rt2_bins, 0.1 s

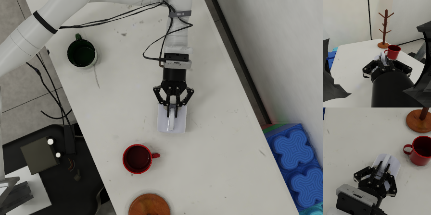R 580 -1 122, -15 -95 -28, -99 15 0, 23. Camera 545 -37 1493, 0 4 -100, 100 -10 0

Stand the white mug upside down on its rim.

0 128 126 129 142 125 128 190
